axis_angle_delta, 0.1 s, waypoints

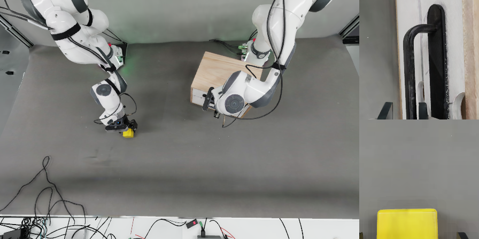R 530 -335 36, 30 1 -95, 5 -100 0, 83. L 419 211 154, -41 2 -91, -85 35 39, 23. Camera 823 27 1040, -34 -4 -94, 0 100 -4

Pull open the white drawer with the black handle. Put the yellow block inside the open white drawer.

right position: 0.5 0.1 -0.1; rotation: -0.51 0.50 -0.71 0.2
left position: -0.4 0.1 0.0; rotation: -0.09 -0.46 0.88 1.5; gripper: 2.4
